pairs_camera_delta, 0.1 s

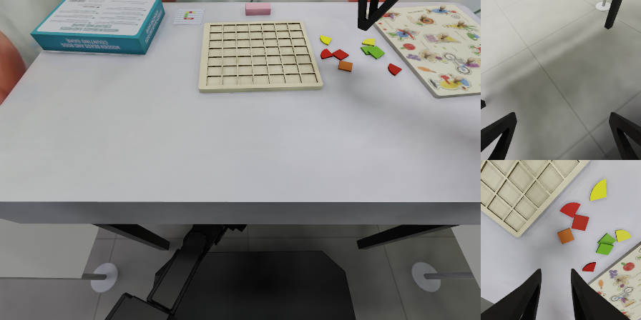R 198 -218 323, 1 50 87, 68 -64 36, 32. L -15 124 678, 37 -28 88, 83 54 -18, 99. Base. Camera 274, -1 -49 -87

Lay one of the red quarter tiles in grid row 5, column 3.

R: position x=+25 y=+2 z=+8 rotation rx=+1.2 ry=+0.5 rz=+1.7 grip=+1 | L: position x=+0 y=+0 z=+0 | base forward=+0 left=+0 turn_left=+0.0
